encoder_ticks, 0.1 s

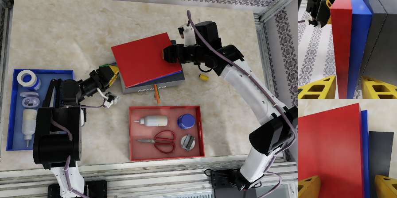R joints 23 125 109 -41 -15 16, 489 -46 124, 38 43 -82, 27 -90 -35, 61. L joints 3 121 40 80 58 89, 418 168 109, 54 -84 -2, -4 0 -100, 26. Camera 153 202 860, 20 -19 -96, -5 -98 19
2312,3472,3285,1584,1880,2234,61,2087,3422,2502,2960,2710,3056,26

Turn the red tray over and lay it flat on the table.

2319,3452,3271,1605,1886,2232,60,2079,3412,2492,2994,2685,3056,25
